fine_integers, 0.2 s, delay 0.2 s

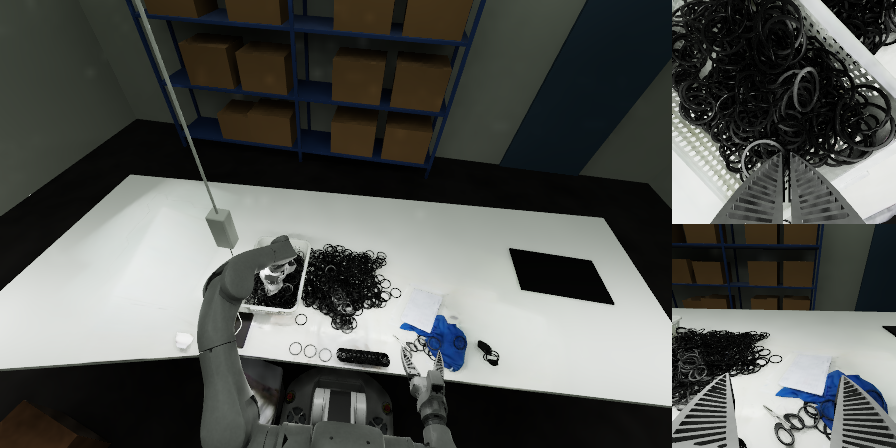R 355 -262 228, 93 -1 -37, -1 -100 1, 119. L 573 360 139, 8 26 -96, -68 -69 -24, 5. Camera -51 35 1280, 68 5 -73, 10 -99 3
35490,-26192,22756,25911,-102,17574,11881,57281,35982,13902,-26580,10719,300,500

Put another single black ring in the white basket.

35490,-26192,22757,25911,-102,17574,11881,57688,36630,13477,-26446,10822,330,0
